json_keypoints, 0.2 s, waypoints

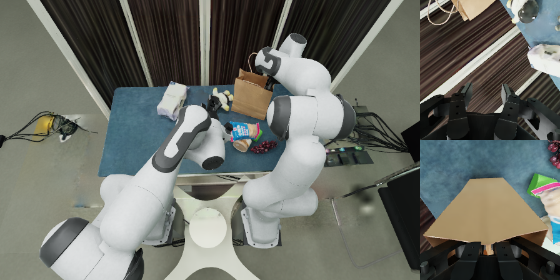R 593 -282 220, 6 16 -99, -94 34 0, 7. L 372 15 385, 94 8 -33, -31 62 -72, 43. Camera -196 -7 1159, 46 1 -89, 3 -100 1
{"right": {"points": [586.1, -300.7, 338.4, 605.5, -286.2, 220.1, 580.4, -277.1, 220.2]}, "left": {"points": [258.8, 4.7, 424.5, 362.1, 34.6, 362.4, 381.5, -4.9, 408.2]}}

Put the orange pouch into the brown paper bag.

{"right": {"points": [585.3, -300.7, 339.9, 611.2, -289.5, 221.5, 573.0, -275.7, 221.4]}, "left": {"points": [267.3, 9.6, 423.3, 359.1, 47.3, 339.2, 395.7, -9.0, 413.9]}}
